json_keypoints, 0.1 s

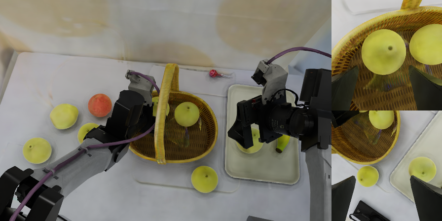R 248 -194 217, 48 49 -73, 46 -85 -26, 84. L 341 28 69, 71 -40 -58, -34 -92 21, 77. Camera 3 4 864, 40 -2 -92, -1 -100 2
{"right": {"points": [190.5, -252.7, 304.3, 224.0, -150.1, 230.4, 272.1, -238.2, 203.1]}, "left": {"points": [255.6, 75.6, 138.5, 324.0, -16.6, 78.8, 357.1, 71.9, 58.4]}}

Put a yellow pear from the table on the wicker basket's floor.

{"right": {"points": [184.6, -239.9, 296.3, 210.4, -143.5, 211.4, 251.9, -235.9, 184.0]}, "left": {"points": [238.9, 92.1, 171.6, 308.8, -0.9, 115.4, 343.1, 86.5, 95.3]}}
